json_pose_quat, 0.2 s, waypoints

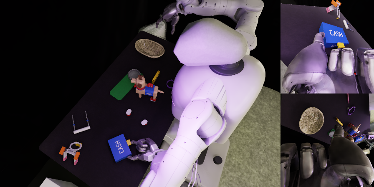R 423 -361 276, 0 0 -100, -100 0 0, 94, tips -64 -41 199, -64 -156 198, -26 -77 96, -5 -81 91, 14 -87 80. L 226 373 55, 85 51 -14, 47 -85 -25, 73, tips -51 55 200, -53 141 199, -22 72 103, -2 75 100, 16 82 87. Camera 62 534 1045, 27 -43 -86, -85 -53 0
{"right": {"position": [0.423, -0.361, 0.276], "rotation": [0.002, -0.707, 0.708, 0.000], "gripper": 0.094, "thumb": [-0.064, -0.041, 0.199], "index": [-0.064, -0.156, 0.198], "middle": [-0.026, -0.077, 0.096], "ring": [-0.005, -0.081, 0.091], "little": [0.014, -0.087, 0.080]}, "left": {"position": [0.226, 0.373, 0.055], "rotation": [0.254, -0.746, -0.109, -0.606], "gripper": 0.073, "thumb": [-0.051, 0.055, 0.200], "index": [-0.053, 0.141, 0.199], "middle": [-0.022, 0.072, 0.103], "ring": [-0.002, 0.075, 0.100], "little": [0.016, 0.082, 0.087]}}

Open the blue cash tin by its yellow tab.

{"right": {"rotation": [0.002, -0.707, 0.707, -0.001]}, "left": {"position": [0.231, 0.380, 0.076], "rotation": [0.256, -0.745, -0.108, -0.606], "gripper": 0.072}}
